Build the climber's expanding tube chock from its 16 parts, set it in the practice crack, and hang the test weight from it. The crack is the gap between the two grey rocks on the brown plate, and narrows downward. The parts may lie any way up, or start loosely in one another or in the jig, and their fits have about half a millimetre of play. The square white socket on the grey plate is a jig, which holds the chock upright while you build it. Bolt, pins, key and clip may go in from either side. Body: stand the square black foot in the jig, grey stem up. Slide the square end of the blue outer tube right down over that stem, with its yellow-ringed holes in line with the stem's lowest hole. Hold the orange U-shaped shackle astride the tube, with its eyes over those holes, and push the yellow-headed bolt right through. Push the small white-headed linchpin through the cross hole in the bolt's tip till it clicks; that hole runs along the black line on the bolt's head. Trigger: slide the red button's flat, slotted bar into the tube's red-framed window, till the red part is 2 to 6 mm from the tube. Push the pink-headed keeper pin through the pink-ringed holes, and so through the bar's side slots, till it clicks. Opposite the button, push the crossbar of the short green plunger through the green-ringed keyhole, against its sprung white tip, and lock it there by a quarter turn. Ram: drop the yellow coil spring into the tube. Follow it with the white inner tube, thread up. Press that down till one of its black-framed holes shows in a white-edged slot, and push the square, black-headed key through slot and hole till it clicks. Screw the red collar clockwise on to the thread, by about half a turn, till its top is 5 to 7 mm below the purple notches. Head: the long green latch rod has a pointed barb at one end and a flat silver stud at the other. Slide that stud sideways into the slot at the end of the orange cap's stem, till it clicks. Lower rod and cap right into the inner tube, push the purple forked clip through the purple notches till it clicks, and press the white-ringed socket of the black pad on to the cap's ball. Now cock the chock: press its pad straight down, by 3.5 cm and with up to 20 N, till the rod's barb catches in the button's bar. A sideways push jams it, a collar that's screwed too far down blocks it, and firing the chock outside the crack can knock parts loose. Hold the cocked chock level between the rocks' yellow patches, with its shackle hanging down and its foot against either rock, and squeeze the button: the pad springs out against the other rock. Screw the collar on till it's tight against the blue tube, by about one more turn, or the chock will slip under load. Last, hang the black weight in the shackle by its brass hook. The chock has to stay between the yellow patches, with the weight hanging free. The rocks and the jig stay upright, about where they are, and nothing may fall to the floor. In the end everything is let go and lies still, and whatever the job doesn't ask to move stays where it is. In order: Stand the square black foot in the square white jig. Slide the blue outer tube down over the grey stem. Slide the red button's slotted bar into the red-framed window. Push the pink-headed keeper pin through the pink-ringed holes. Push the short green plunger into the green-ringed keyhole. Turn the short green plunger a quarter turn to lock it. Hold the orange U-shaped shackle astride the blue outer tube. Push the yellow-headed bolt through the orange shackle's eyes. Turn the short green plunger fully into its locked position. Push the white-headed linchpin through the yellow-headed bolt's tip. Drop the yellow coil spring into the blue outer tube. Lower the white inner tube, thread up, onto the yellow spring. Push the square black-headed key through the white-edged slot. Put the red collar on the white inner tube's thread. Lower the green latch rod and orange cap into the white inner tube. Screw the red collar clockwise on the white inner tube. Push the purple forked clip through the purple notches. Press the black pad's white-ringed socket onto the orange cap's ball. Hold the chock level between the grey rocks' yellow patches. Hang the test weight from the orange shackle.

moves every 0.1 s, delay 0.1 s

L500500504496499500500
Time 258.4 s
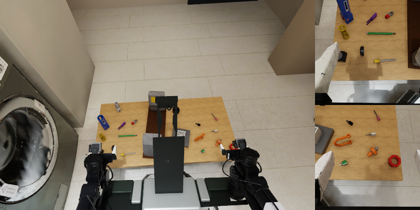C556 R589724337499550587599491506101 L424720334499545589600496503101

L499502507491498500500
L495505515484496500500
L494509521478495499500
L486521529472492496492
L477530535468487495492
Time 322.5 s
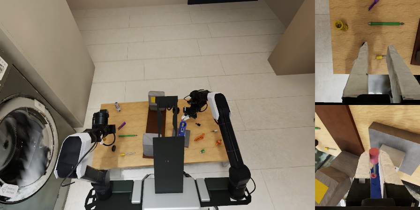C556 R534771400445582484583550475012 L424725365497581558600500505025

R498500500
hold
hold
hold
R498500497
R496500493500499499490
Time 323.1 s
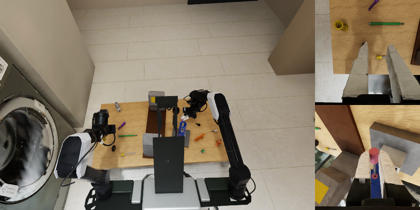C556 R534771400445582485583550475012 L424724364497581558600500505025

R496500491
R497498492
R499499494
R499499494
R499499496
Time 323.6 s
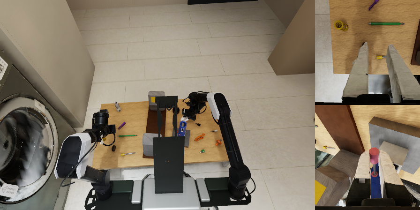C556 R533771397446583484583550475012 L424724364497581558600500505025

R499499498
hold
hold
R499499495
R498499491
R497500487
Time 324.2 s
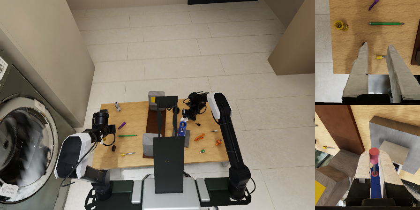C556 R533771396446583485583550476011 L424724364497581558600500505025

R497500485
R497500486500499500490
R498499489
R498499488
R498499488
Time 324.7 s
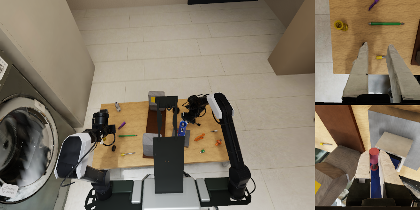C556 R531771390446583484583550476011 L424724364497581558600500505025

R498499490
R498500490499499500490
R498500490
R498500492
R498500492
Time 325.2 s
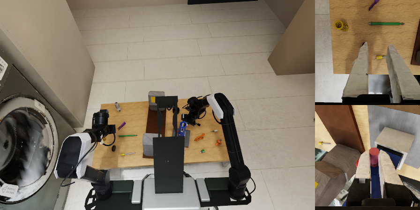C556 R531771387447583486584550477011 L424724364497581558600500505025

R499500496
hold
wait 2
R500500499500500500514
R500500500500500500508
R500500500500500500505
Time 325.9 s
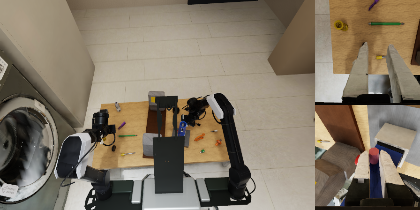C556 R530771385447583484584549477017 L424724364497581558600500505025

hold
R504494502
R509487504
R511483505
R513483508
